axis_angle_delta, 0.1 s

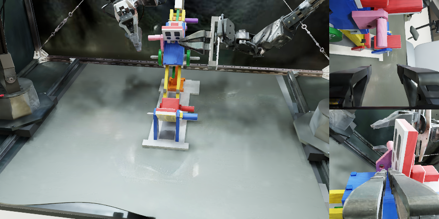R 137 -26 228, -1 100 0, 70 1 71, 0. L 127 106 217, -63 -49 -60, -70 3 71, 39. Camera -745 -87 587, 82 11 -56, 13 -99 0

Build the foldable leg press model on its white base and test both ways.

right position: -0.4 -0.2 -0.4; rotation: 0.09 0.69 -0.72 0.3
left position: 0.0 0.0 0.0; rotation: -0.43 -0.68 0.59 0.1; gripper: 4.0
